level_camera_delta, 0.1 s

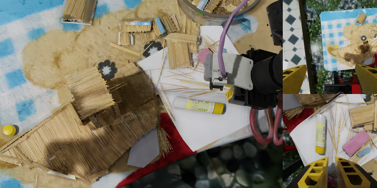R 168 702 164, -40 92 0, 8 4 100, 13. L -291 451 28, -13 89 43, 96 0 28, 94. Camera 756, 0 98 21, 100 0 0

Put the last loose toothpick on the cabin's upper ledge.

R510507497502506496501
